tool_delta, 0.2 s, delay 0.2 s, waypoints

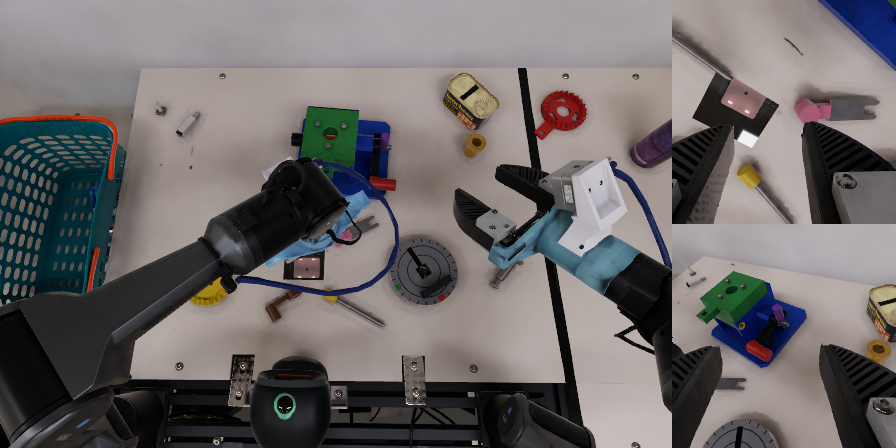R 191 492 198, -55 44 71, 83 20 52, 68. L -34 605 156, -1 100 9, 86 -4 52, 45. Camera 685, -1 96 29, 100 1 0

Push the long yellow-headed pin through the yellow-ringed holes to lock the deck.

R500500499499501501501 L477481506502472472501
